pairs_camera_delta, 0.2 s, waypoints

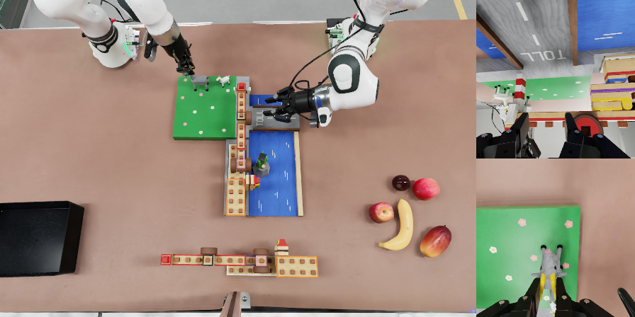R -178 -337 1072, 26 33 91, 2 -94 34, 21. L 106 -185 1022, -84 4 54, -17 93 -33, 47. Camera 1047, -2 -33 -94

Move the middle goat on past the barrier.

R: position x=+2 y=+0 z=+0 rotation rx=+0.3 ry=-0.1 rz=+0.3 grip=-21 | L: position x=+0 y=+0 z=+0 rotation rx=-0.1 ry=+0.2 rz=+0.6 grip=-1
